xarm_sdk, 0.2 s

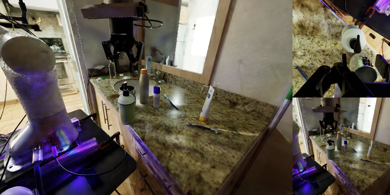R 238 -162 229, 0 -1 -100, -50 87 0, 53. Camera -18 -507 327, 66 61 -44, 68 -73 2
arm.set_servo_cartesian([237.6, -161.6, 229.2, -179.8, -0.2, -150.0])
arm.set_gripper_position(509)

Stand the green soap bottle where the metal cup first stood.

arm.set_servo_cartesian([237.3, -161.7, 200.4, -179.8, -0.2, -149.5])
arm.set_gripper_position(508)
